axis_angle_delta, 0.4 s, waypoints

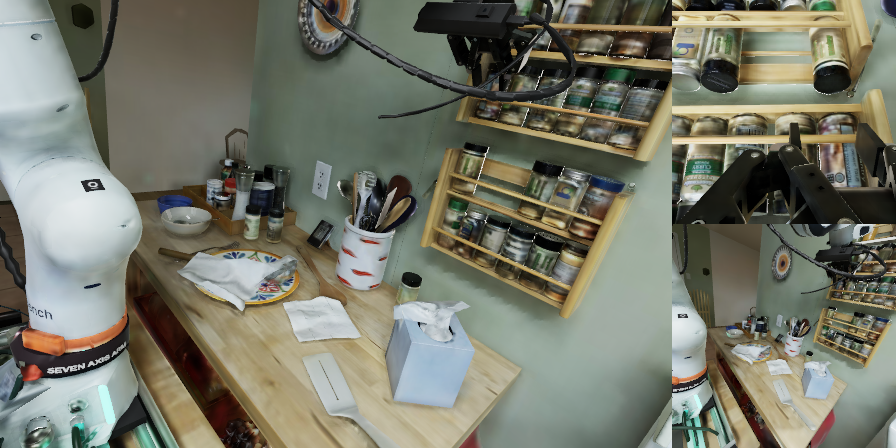R 587 -210 552, 66 1 -75, 0 100 1, 46. Camera -81 -524 514, 69 63 -37, 71 -68 17

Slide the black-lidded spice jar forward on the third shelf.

position: 1.6 -1.7 1.2; rotation: -0.27 -0.96 0.06 2.9; gripper: 4.7
